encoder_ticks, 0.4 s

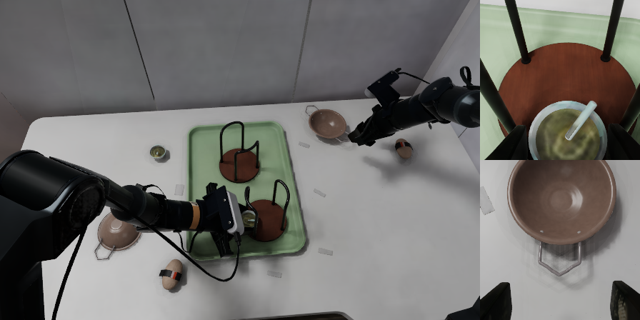R joints -12 116 -76 36 35 -71, 469 -308 89, 42 28 -86, 57 -82 1, 60. L joints -28 125 -47 64 -45 -17, 282 -11 31, 14 -81 -58, -99 -16 -1, 46. Camera -10 24 699, 56 -4 -83, -8 -100 0
1916,3364,1180,2458,2449,1237,60,1732,3471,1514,2772,1534,1858,46

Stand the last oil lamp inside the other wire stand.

1916,3364,1180,2458,2449,1237,60,1814,3431,1588,2829,1497,1887,46
